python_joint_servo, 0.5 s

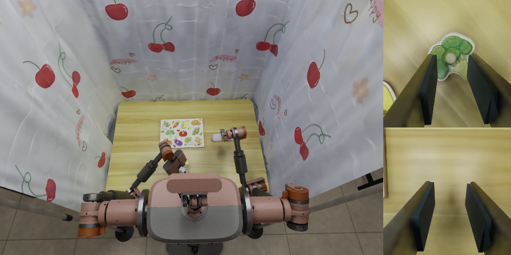R joints 123 -100 -101 -92 -7 107 11, 488 -184 89, 35 1 -94, 0 -100 -1, 26. L joints -99 -100 139 -109 -25 116 66, 284 68 48, -24 -29 -93, -77 63 0, 25. Camera -122 6 1382, 48 0 -88, -2 -100 -1
right.servo_j([2.153, -1.749, -1.758, -1.613, -0.126, 1.870, 0.187])
right.gripper.move(0.026)
left.servo_j([-1.737, -1.742, 2.431, -1.908, -0.445, 2.028, 1.160])
left.gripper.move(0.025)

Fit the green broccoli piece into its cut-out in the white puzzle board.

right.servo_j([2.155, -1.746, -1.754, -1.616, -0.125, 1.872, 0.185])
left.servo_j([-1.691, -1.745, 2.447, -1.852, -0.391, 1.955, 1.201])
left.gripper.move(0.026)
